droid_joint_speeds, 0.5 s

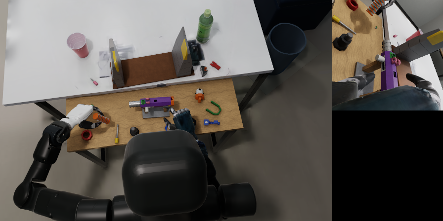R joints 3 -2 20 -21 -63 1 -3, 367 -32 124, 50 79 -36, 65 -7 76, 48, tips -20 91 158, -25 158 173, -25 101 110, -42 106 103, -57 111 98. L joints -20 56 -21 -7 15 -4 -36, 390 246 79, -15 -62 -77, 95 -31 7, 27, tips 7 93 165, 4 135 180, 26 102 112, 42 102 104, 58 110 101. Camera 7 -12 1219, 32 -2 -95, -11 -99 -1

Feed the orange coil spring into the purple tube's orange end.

[0.00, 0.00, 0.00, 0.00, 0.00, 0.00, 0.00, 0.28, 0.000, 0.000, 0.000, 0.000, 0.000, 0.000, 0.000, 0.000, 0.000, 0.000, 0.000, 0.000, 0.000, 0.000, 0.000, 0.19, -0.29, 0.22, -0.30, -0.56, 0.51, 0.13, 1.00, 0.000, 0.000, 0.000, 0.000, 0.000, 0.000, 0.000, 0.000, 0.000, 0.000, 0.000, 0.000, 0.000, 0.000, 0.000]
